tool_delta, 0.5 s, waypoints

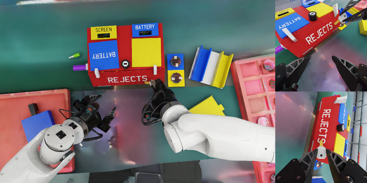R 22 756 94, -33 73 59, -22 -67 71, 25. L -159 777 27, 40 79 47, 77 0 -64, 67. Camera 868, -5 99 9, 100 5 0

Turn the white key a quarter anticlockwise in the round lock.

R507543495502490455486 L500500500500500500501
